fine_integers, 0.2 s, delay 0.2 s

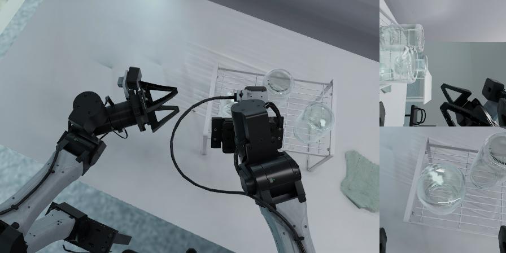R 356 -34 329, 61 26 -75, 39 -92 0, 97. L 346 130 315, 64 -77 -1, 2 1 100, 98. Camera 64 -31 1069, 30 13 -94, 38 -92 0
35633,-3427,32866,-27552,-5656,-10506,9707,34602,12990,31473,15028,5614,5235,9759

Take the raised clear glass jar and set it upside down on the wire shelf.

35769,-3297,32597,-27611,-5719,-10430,9784,34602,12990,31464,15027,5606,5243,9806
